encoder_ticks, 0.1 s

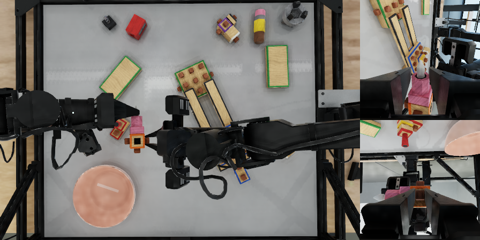R joints 7 101 69 4 6 5, -45 65 197, -1 87 -49, -100 1 3, 13. L joints 5 64 37 -3 2 91, 19 102 206, 2 -87 -49, 1 -49 87, 23. Camera -5 -6 716, 1 1 -100, -1 -100 -1
2131,3201,2834,2093,2112,2102,13,2101,2777,2465,2014,2073,3083,23

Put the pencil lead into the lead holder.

2131,3201,2834,2093,2112,2102,0,2102,2754,2464,1996,2074,3083,46
